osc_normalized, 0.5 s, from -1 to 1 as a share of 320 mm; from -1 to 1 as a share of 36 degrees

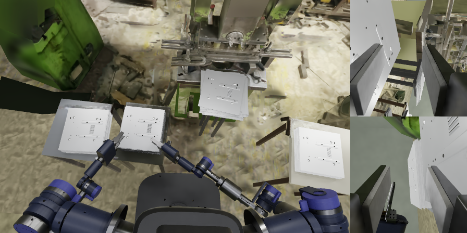R 373 163 175, 57 81 -14, -8 -11 -99, 30. L 389 342 211, 85 -44 -28, 24 -13 96, 31. Camera 71 50 1347, 36 0 -93, 3 -100 2

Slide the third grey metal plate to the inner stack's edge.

[0.009, 0.003, -0.036, -0.050, 0.040, -0.026, 0.33, -0.002, 0.003, -0.075, 0.005, 0.009, 0.001, 0.35]
